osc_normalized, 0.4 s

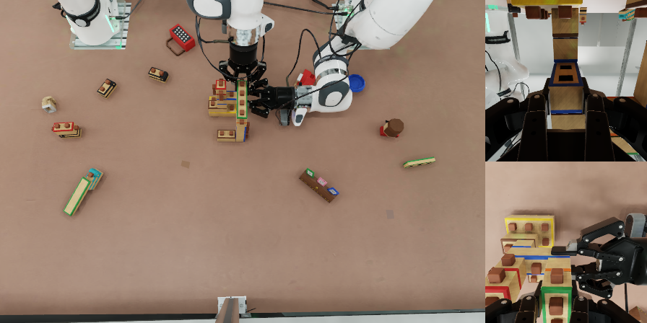R 351 35 182, 24 -2 -97, 2 100 -1, 32. L 350 34 113, -1 -100 2, 100 -1 0, 32. Camera 885 16 1050, -32 2 -95, 1 100 2

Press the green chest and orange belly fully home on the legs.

[0.002, 0.001, 0.022, 0.004, 0.001, 0.001, 1.00, -0.004, -0.003, -0.046, 0.000, 0.000, 0.000, 1.00]
